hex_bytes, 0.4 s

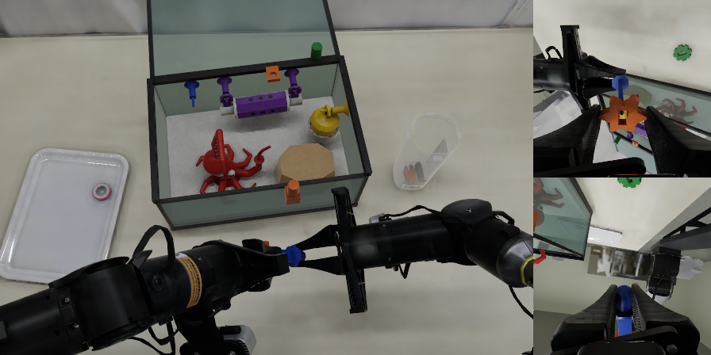R 38 659 172, -91 41 -3, 10 17 -98, 14. L -23 580 145, 52 77 36, -84 54 6, 47. Camera 852, -1 92 40, 100 1 0

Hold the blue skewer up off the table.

8037F9800800800800FFF8008077FE800800800FA9
